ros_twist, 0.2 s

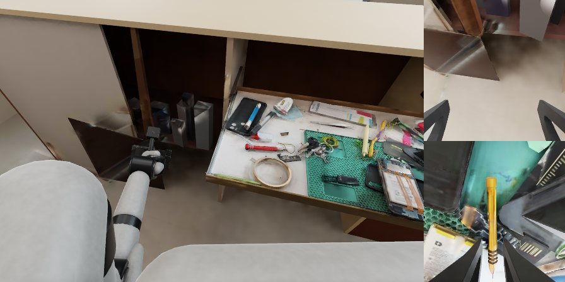R 332 -520 24, 0 2 -100, 99 -13 0, 20. L 598 273 -195, 75 13 -65, -1 -98 -21, 89. Base. Camera 63 60 419, 70 -2 -71, -2 -100 1

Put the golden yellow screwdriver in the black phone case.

right_twist: {linear: {x: 0.000, y: 0.000, z: 0.000}, angular: {x: 0.00, y: 0.00, z: 0.00}}
right_gripper: {position: 0.020}
left_twist: {linear: {x: 0.000, y: 0.000, z: 0.000}, angular: {x: 0.00, y: 0.00, z: 0.00}}
left_gripper: {position: 0.089}
cmd_vel: {linear: {x: 0.000, y: 0.000}, angular: {z: 0.00}}
